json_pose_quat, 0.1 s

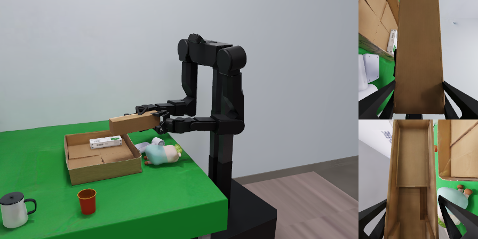R 541 -11 197, 54 84 -2, -1 -1 -100, 91. L 480 10 204, 54 -84 0, 0 0 100, 72. Base. Camera 1212 1540 827, -48 -81 -34, -86 51 0
{"right": {"position": [0.541, -0.011, 0.197], "rotation": [0.673, -0.684, 0.200, -0.198], "gripper": 0.091}, "left": {"position": [0.480, 0.010, 0.204], "rotation": [0.680, 0.677, 0.199, 0.200], "gripper": 0.072}, "base": [0.000, 0.000, 0.000]}

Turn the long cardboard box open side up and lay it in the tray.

{"right": {"position": [0.544, -0.011, 0.201], "rotation": [0.676, -0.681, 0.198, -0.200], "gripper": 0.082}, "left": {"rotation": [0.679, 0.679, 0.197, 0.199], "gripper": 0.066}, "base": [0.000, 0.000, -0.001]}
